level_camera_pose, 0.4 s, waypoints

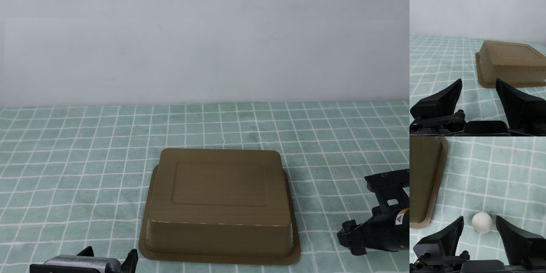R 279 520 236, -7 93 35, 98 0 20, 64. L -155 451 171, 17 44 88, 98 -13 -12, 69. Camera 547, -1 73 68, 100 2 0
R570630309493593535598500520064 L461613293517544588598487488069

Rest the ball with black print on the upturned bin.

R570630309493593536598501519053 L461613293517544588598487488070
